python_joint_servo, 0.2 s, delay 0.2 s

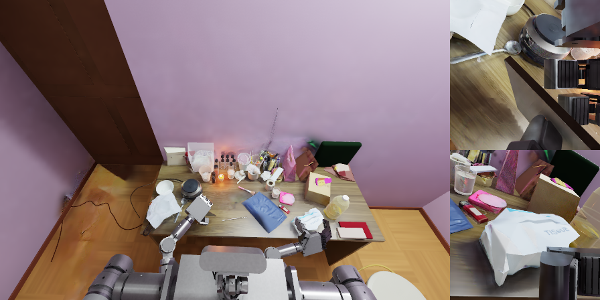R joints -114 109 -139 104 50 111 130, 361 -426 144, 92 1 -38, 11 95 29, 124, tips -60 -28 152, -102 -169 146, -78 -190 142, -6 -90 63. L joints -63 -109 -90 129 -53 -46 -83, 415 171 151, 12 20 -97, 99 -13 10, 1, tips -58 96 114, -54 106 106, -24 109 102, -11 105 33. Camera -74 9 1208, 68 3 -74, 5 -100 -1
right.servo_j([-1.990, 1.898, -2.418, 1.822, 0.878, 1.934, 2.263])
right.gripper.move(0.124)
right.move_thumb(-0.060, -0.028, 0.152)
right.move_index(-0.102, -0.169, 0.146)
right.move_middle(-0.078, -0.190, 0.142)
right.move_ring(-0.006, -0.090, 0.063)
left.servo_j([-1.098, -1.911, -1.576, 2.254, -0.932, -0.796, -1.442])
left.gripper.move(0.001)
left.move_thumb(-0.058, 0.096, 0.114)
left.move_index(-0.054, 0.106, 0.106)
left.move_middle(-0.024, 0.109, 0.102)
left.move_ring(-0.011, 0.105, 0.033)

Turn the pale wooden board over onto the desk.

right.servo_j([-1.992, 1.901, -2.415, 1.822, 0.876, 1.930, 2.264])
right.move_thumb(-0.060, -0.029, 0.152)
right.move_index(-0.103, -0.170, 0.146)
right.move_middle(-0.079, -0.190, 0.142)
right.move_ring(-0.006, -0.090, 0.064)
left.servo_j([-1.191, -2.010, -1.615, 2.204, -0.815, -0.941, -1.489])
left.gripper.move(0.000)
left.move_ring(-0.011, 0.105, 0.032)
